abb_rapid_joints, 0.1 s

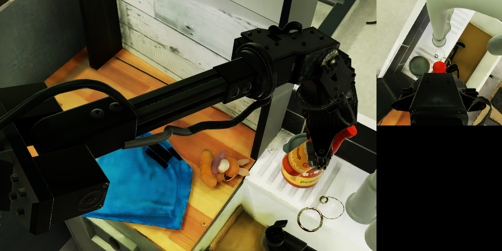R joints -25 21 -11 -7 68 39, 368 -190 157, 12 -22 -97, -88 -47 -1, 26. Camera 21 -220 620, 50 31 -81, 52 -85 0
MoveAbsJ [-24.8,20.7,-10.9,-7.1,67.9,38.9], vmax, fine, tool0;
g_MoveTo 25.7;

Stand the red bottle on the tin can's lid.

MoveAbsJ [-24.0,20.2,-9.1,-7.9,61.7,31.5], vmax, fine, tool0;
g_MoveTo 0.5;
